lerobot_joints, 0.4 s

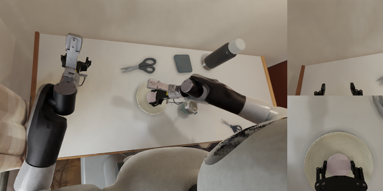R joints 68 57 -102 -108 46 43 20, 337 -141 33, 9 33 -94, 96 -26 0, 65. L joints 3 26 5 -124 -38 60 19, 465 235 184, 80 -9 -59, -14 -99 -3, 69. Camera 148 198 850, 22 -32 -92, -8 -95 31
{"right_j1.pos": 68.4, "right_j2.pos": 56.8, "right_j3.pos": -101.5, "right_j4.pos": -107.7, "right_j5.pos": 46.2, "right_j6.pos": 42.6, "right_j7.pos": 20.0, "right_grip.pos": 93, "left_j1.pos": 3.0, "left_j2.pos": 25.6, "left_j3.pos": 5.1, "left_j4.pos": -124.2, "left_j5.pos": -38.4, "left_j6.pos": 60.4, "left_j7.pos": 19.0, "left_grip.pos": 100}

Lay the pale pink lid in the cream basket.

{"right_j1.pos": 67.6, "right_j2.pos": 56.2, "right_j3.pos": -101.9, "right_j4.pos": -106.6, "right_j5.pos": 45.9, "right_j6.pos": 41.8, "right_j7.pos": 19.6, "right_grip.pos": 100, "left_j1.pos": 3.0, "left_j2.pos": 25.6, "left_j3.pos": 5.1, "left_j4.pos": -124.2, "left_j5.pos": -38.4, "left_j6.pos": 60.4, "left_j7.pos": 19.0, "left_grip.pos": 100}
